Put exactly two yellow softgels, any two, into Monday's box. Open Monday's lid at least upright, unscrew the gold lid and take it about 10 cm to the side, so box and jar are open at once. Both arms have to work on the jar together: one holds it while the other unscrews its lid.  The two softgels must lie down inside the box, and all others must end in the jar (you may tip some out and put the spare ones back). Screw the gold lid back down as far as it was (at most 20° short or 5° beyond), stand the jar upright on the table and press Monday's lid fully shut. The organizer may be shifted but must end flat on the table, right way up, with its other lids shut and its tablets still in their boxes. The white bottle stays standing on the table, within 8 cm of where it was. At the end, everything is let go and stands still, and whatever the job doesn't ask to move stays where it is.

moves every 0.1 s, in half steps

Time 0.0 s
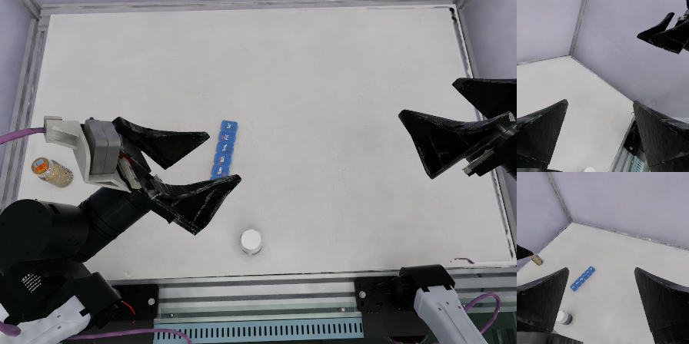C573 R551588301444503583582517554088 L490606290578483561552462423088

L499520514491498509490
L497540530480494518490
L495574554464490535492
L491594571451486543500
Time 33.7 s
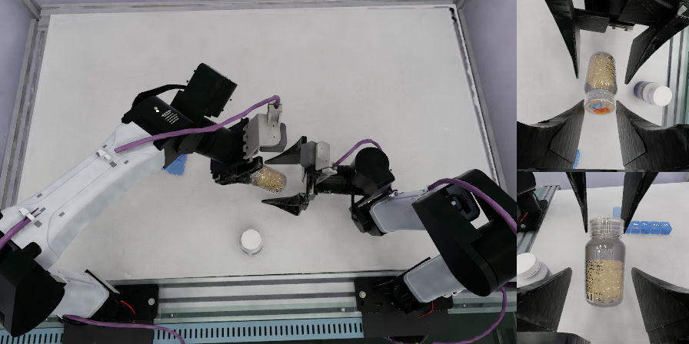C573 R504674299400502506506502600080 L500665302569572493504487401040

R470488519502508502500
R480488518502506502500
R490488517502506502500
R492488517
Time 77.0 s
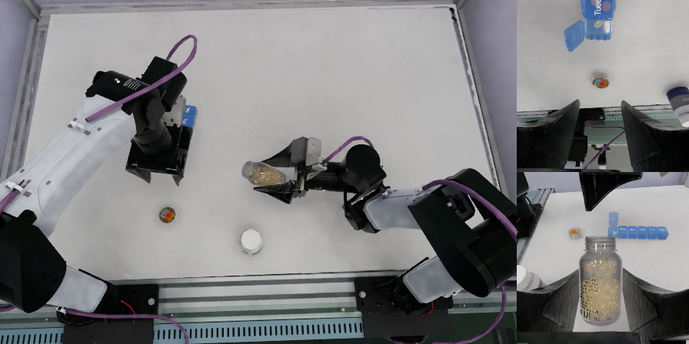C573 R501672301400501509509501600048 L454675299499600497600501495060

L489508427502392498512
L491520429502392498500
L493556445502416498500
L499582470502440498500
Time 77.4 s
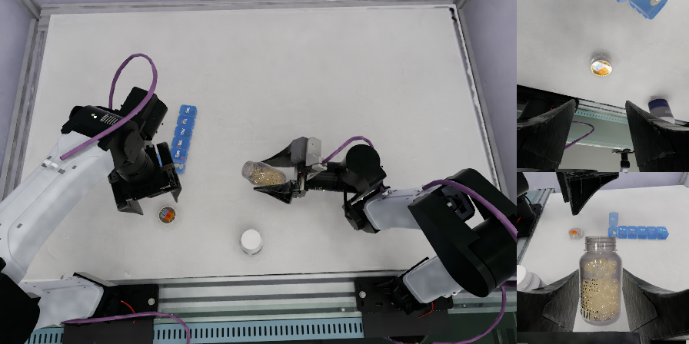C573 R501672301400501509509501600048 L451679287498600496592503539067

L507584495504466498500
L509576507504482496500
L509548513506490497500
L507528509504496496500
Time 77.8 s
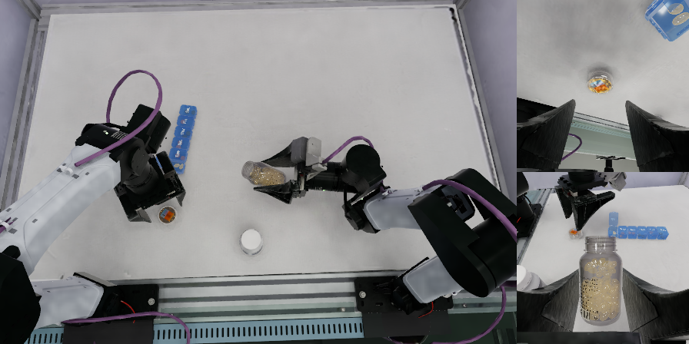C573 R501672301400501509509501600048 L452688287499600497587502549067

L504514502
L500510496
L499510492
L499510490
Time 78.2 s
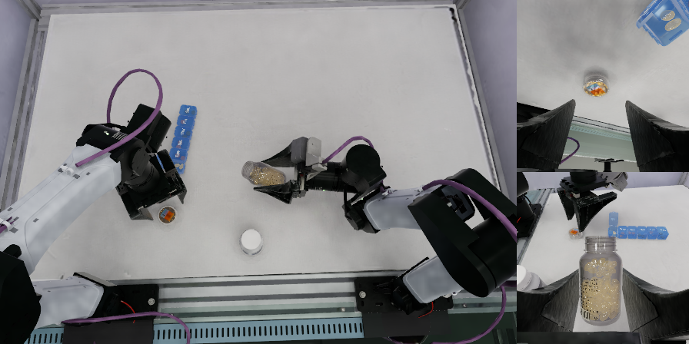C573 R501672301400501509509501600048 L452689288500600499587501549067

L499508490
L499504494
hold
hold
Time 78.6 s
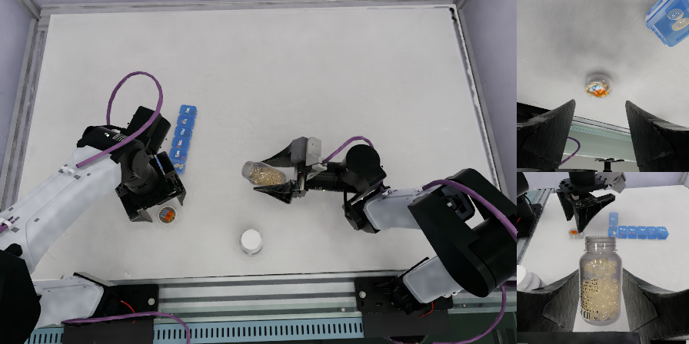C573 R501672301400501509509501600048 L452690288499600498587502550067

hold
hold
L499512494
L497526492
L497534492
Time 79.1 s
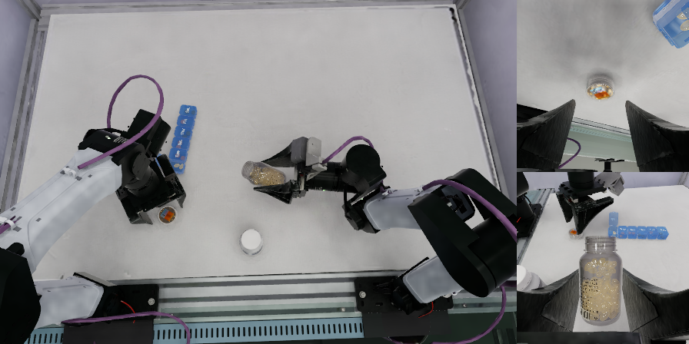C573 R501672301400501509509501600048 L451692286499600497587502550067

L500532498
L503530506
L503528508
L503520508
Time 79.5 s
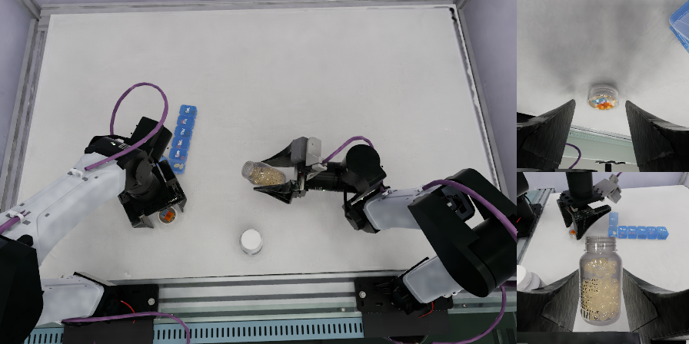C573 R501672301400501509509501600048 L451697285499600496587503550067

L503510506
L503504508
L504502504
L502500502
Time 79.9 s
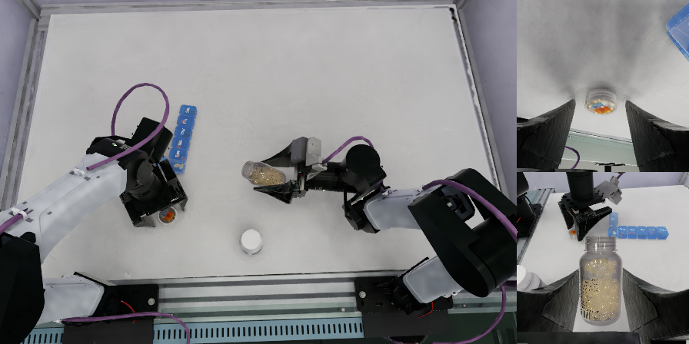C573 R501672301400501509509501600048 L451698286500600498587501550067

hold
hold
hold
L500500500500500500461
L500500500500500500461
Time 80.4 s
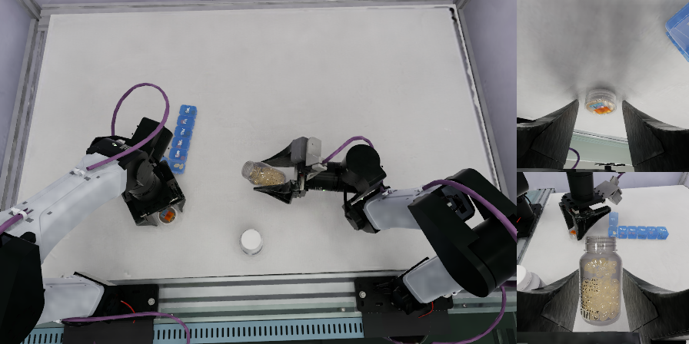C573 R501672301400501509509501600048 L452698286500600498587501550049

L500500500500500500471
L500500500500500502489
L498500500500500502489
L498500500500500502489
L502474500
L504448500500502500490
L527422513503512486490
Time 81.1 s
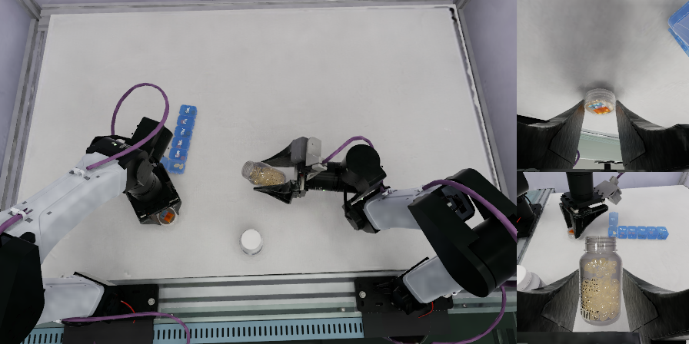C573 R501672301400501509509501600048 L451696286500600496587502550040

L551402533511524471490
L581388550519538452490
L599384550520548440490
L612382549519556434490
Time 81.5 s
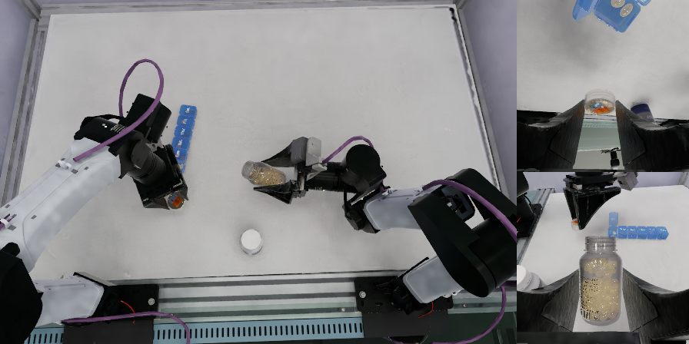C573 R501672301400501509509501600048 L461683293518598501591483538040

L618382548519560430490
L620384546519562428490
L622386542520564426490
L613390536519560430490
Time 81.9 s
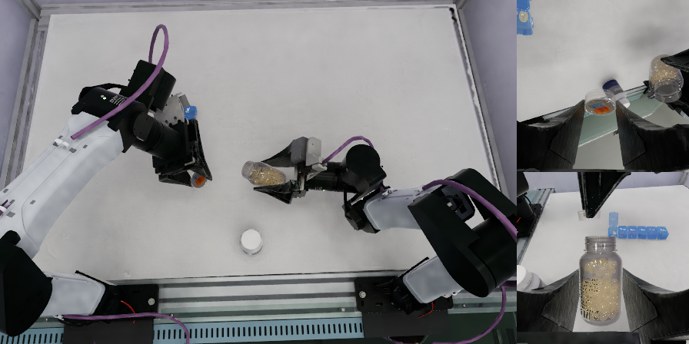C573 R501672301400501509509501600048 L476670301546589500588454514040

L607392533519556434490
L590418521516546445490
L579442512512536457490
L564470500509524469490
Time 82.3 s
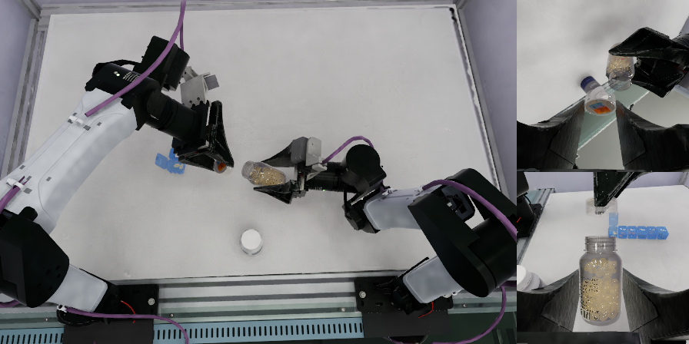C573 R501672301400501509509501600048 L487662304563578493578437497040

L558486500510516477490
L546484507512512481490
L533482509510508483490
L521484508505504486490
